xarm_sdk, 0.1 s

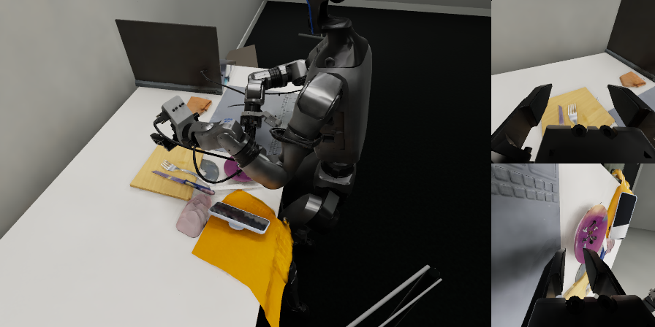R 194 50 35, -18 67 -72, -16 71 69, 25. L 361 199 165, 91 -28 -31, -28 -96 6, 82. Camera -84 724 670, 28 -66 -69, -92 -39 0
right.set_servo_cartesian([194.0, 49.6, 34.8, 136.4, -1.2, -166.2])
right.set_gripper_position(257)
left.set_servo_cartesian([361.4, 199.2, 165.0, 169.0, -71.5, -5.9])
left.set_gripper_position(850)

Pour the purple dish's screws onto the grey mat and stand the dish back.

right.set_servo_cartesian([194.1, 59.4, 32.6, 135.9, -0.6, -165.9])
right.set_gripper_position(251)
